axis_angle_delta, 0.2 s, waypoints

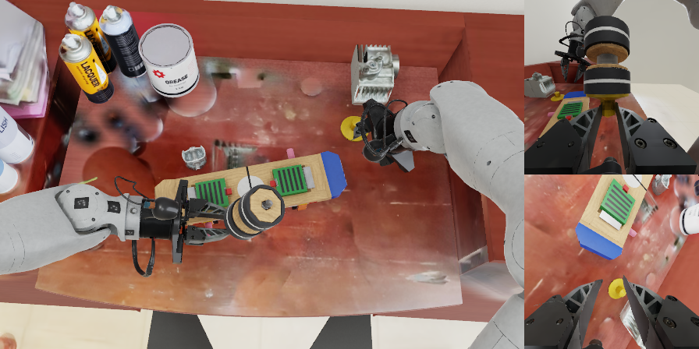R 530 -185 103, 23 35 -91, 71 58 40, 39. L 341 51 147, 5 -98 -21, -100 -6 1, 22. Camera 103 -12 972, 38 2 -93, 6 -100 0

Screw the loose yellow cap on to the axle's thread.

right position: 3.5 -3.5 -2.4; rotation: -0.68 -0.52 0.51 14.6; gripper: 3.8
left position: 0.0 0.0 0.0; rotation: -0.37 -0.44 0.82 0.1; gripper: 0.0
